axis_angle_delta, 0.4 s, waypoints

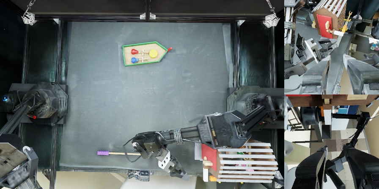R -259 -155 179, -54 -84 1, 1 0 100, 27. L -310 -22 317, 33 -85 -42, -93 -36 1, 23. Camera -6 -1 870, 7 2 -100, 2 -100 -2

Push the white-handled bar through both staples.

right position: -0.1 0.3 -0.2; rotation: -0.22 -0.97 -0.09 0.5; gripper: 2.8
left position: 0.0 0.0 0.0; gripper: 2.2
